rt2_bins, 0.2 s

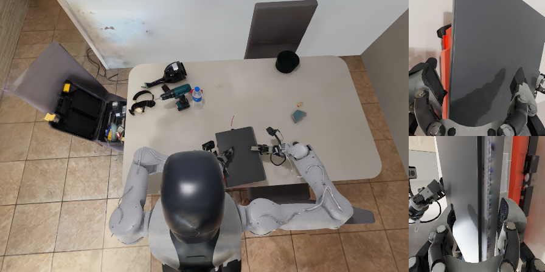R 344 -333 123, 26 81 -53, 11 -57 -81, 63. L 340 -166 113, 65 -38 -66, 18 -76 62, 97. Camera 55 -39 1241, 32 -1 -95, -5 -100 -1

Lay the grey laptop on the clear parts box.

0 129 126 124 128 128 128 128 128 129 125 128 128 128 59
